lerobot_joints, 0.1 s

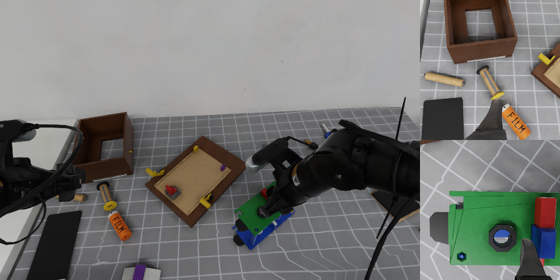R joints 43 86 -54 -4 45 9, 244 -92 139, 22 15 -96, 59 -81 1, 30. L joints -2 48 -44 2 52 -6, 227 304 264, 65 0 -76, 2 -100 2, 62. Camera 11 38 597, 66 2 -75, 0 -100 -3
{"right_j1.pos": 42.5, "right_j2.pos": 86.4, "right_j3.pos": -54.0, "right_j4.pos": -4.3, "right_j5.pos": 45.1, "right_j6.pos": 8.7, "right_grip.pos": 30, "left_j1.pos": -1.6, "left_j2.pos": 48.0, "left_j3.pos": -44.2, "left_j4.pos": 2.3, "left_j5.pos": 51.7, "left_j6.pos": -6.3, "left_grip.pos": 62}

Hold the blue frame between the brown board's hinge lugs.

{"right_j1.pos": 42.4, "right_j2.pos": 87.5, "right_j3.pos": -52.8, "right_j4.pos": -4.5, "right_j5.pos": 43.3, "right_j6.pos": 8.9, "right_grip.pos": 31, "left_j1.pos": -1.6, "left_j2.pos": 48.0, "left_j3.pos": -44.2, "left_j4.pos": 2.3, "left_j5.pos": 51.7, "left_j6.pos": -6.3, "left_grip.pos": 63}
